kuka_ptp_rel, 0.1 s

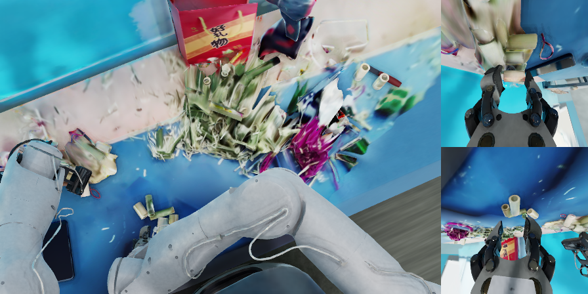R joints 6 -111 -31 -77 -28 -43 69, 313 116 79, 30 -15 -94, 49 87 1, 46. L joints -9 -76 60 -45 85 -40 11, 600 343 66, 29 29 -91, -71 71 0, 43. Camera 226 -12 1148, 22 -10 -97, -40 -91 0

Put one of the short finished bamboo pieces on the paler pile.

R: PTP_REL {A1 -0.21, A2 -0.47, A3 -0.15, A4 0.43, A5 -0.19, A6 -0.65, A7 -0.15}
R: GRIP(46.4)
L: GRIP(0.0)
